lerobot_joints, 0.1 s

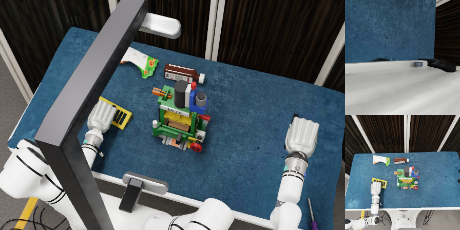R joints -20 -88 85 -116 -20 10 -98, 425 -386 281, 45 31 -84, 88 1 48, 46, tips -14 70 142, -26 132 141, -27 81 80, -45 84 77, -63 89 72. L joints -26 -117 -9 -65 63 82 74, 420 258 28, 39 18 -90, 91 -21 36, 40, tips 12 72 142, 25 129 140, 30 85 81, 49 88 78, 67 93 74. Camera -295 -242 1502, 47 16 -87, 31 -95 0
{"right_j1.pos": -19.5, "right_j2.pos": -88.4, "right_j3.pos": 84.7, "right_j4.pos": -115.7, "right_j5.pos": -19.9, "right_j6.pos": 9.8, "right_j7.pos": -98.1, "right_grip.pos": 45, "right_thumb_x.pos": -14.4, "right_thumb_y.pos": 70.4, "right_thumb_z.pos": 141.7, "right_index_x.pos": -26.4, "right_index_y.pos": 132.0, "right_index_z.pos": 141.1, "right_middle_x.pos": -27.2, "right_middle_y.pos": 80.6, "right_middle_z.pos": 80.3, "right_ring_x.pos": -45.2, "right_ring_y.pos": 84.1, "right_ring_z.pos": 76.9, "right_little_x.pos": -63.2, "right_little_y.pos": 88.6, "right_little_z.pos": 71.8, "left_j1.pos": -26.3, "left_j2.pos": -117.1, "left_j3.pos": -9.4, "left_j4.pos": -65.0, "left_j5.pos": 63.3, "left_j6.pos": 81.5, "left_j7.pos": 74.1, "left_grip.pos": 39, "left_thumb_x.pos": 11.8, "left_thumb_y.pos": 72.2, "left_thumb_z.pos": 141.6, "left_index_x.pos": 24.8, "left_index_y.pos": 129.4, "left_index_z.pos": 140.3, "left_middle_x.pos": 30.4, "left_middle_y.pos": 85.3, "left_middle_z.pos": 81.1, "left_ring_x.pos": 48.8, "left_ring_y.pos": 88.4, "left_ring_z.pos": 78.5, "left_little_x.pos": 66.5, "left_little_y.pos": 93.2, "left_little_z.pos": 74.0}

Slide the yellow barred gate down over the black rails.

{"right_j1.pos": -19.5, "right_j2.pos": -88.4, "right_j3.pos": 84.7, "right_j4.pos": -115.7, "right_j5.pos": -19.9, "right_j6.pos": 9.8, "right_j7.pos": -98.1, "right_grip.pos": 52, "right_thumb_x.pos": -14.4, "right_thumb_y.pos": 70.8, "right_thumb_z.pos": 141.6, "right_index_x.pos": -26.4, "right_index_y.pos": 131.2, "right_index_z.pos": 140.9, "right_middle_x.pos": -27.2, "right_middle_y.pos": 80.6, "right_middle_z.pos": 80.3, "right_ring_x.pos": -45.2, "right_ring_y.pos": 84.1, "right_ring_z.pos": 76.9, "right_little_x.pos": -63.2, "right_little_y.pos": 88.6, "right_little_z.pos": 71.7, "left_j1.pos": -26.7, "left_j2.pos": -118.6, "left_j3.pos": -9.5, "left_j4.pos": -61.7, "left_j5.pos": 63.5, "left_j6.pos": 80.7, "left_j7.pos": 72.3, "left_grip.pos": 36, "left_thumb_x.pos": 11.8, "left_thumb_y.pos": 72.0, "left_thumb_z.pos": 141.6, "left_index_x.pos": 24.8, "left_index_y.pos": 129.7, "left_index_z.pos": 140.4, "left_middle_x.pos": 30.4, "left_middle_y.pos": 85.3, "left_middle_z.pos": 81.1, "left_ring_x.pos": 48.8, "left_ring_y.pos": 88.4, "left_ring_z.pos": 78.4, "left_little_x.pos": 66.5, "left_little_y.pos": 93.2, "left_little_z.pos": 74.0}
